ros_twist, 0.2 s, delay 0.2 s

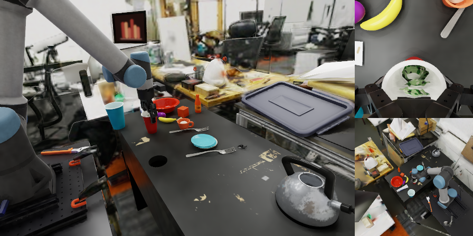R 485 175 70, 0 0 -100, 0 -100 0, 71. Camera 206 -642 462, 42 80 -43, 87 -49 -9

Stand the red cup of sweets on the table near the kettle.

twist: {linear: {x: -0.002, y: 0.001, z: 0.128}, angular: {x: -0.01, y: 0.02, z: -0.53}}
gripper: {position: 0.071}
